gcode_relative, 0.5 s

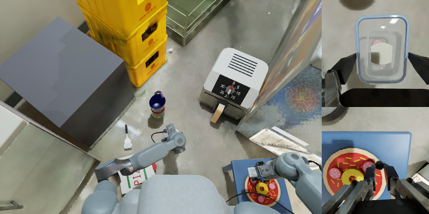R 179 -408 305, -2 11 -99, 99 15 0, 16. L 413 -18 87, 30 5 -95, 36 -93 7, 91. Camera 74 31 1449, 37 2 -93, 2 -100 -1

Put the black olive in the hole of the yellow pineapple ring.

T1 G91 G1 X-35.2 Y-38.8 Z-2.5 A-0.6 B-0.3 C-2.6 S12.6
T2 G91 G1 X-4.7 Y-14.3 Z-6.2 A2.0 B5.0 C-4.9 S50.8
